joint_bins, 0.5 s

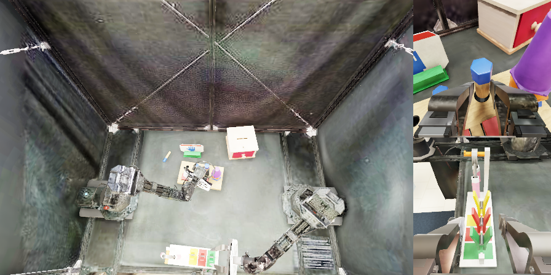R joints 45 14 22 -85 41 -68, -249 -18 152, 6 86 -51, 100 -7 0, 46. L joints -1 23 30 -86 -52 43, 162 24 66, 77 -44 -46, -50 -86 -3, 21. Camera -231 -4 1239, 44 2 -90, 3 -100 -1

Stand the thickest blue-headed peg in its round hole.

128 128 128 128 128 128 221 132 128 130 129 132 128 0
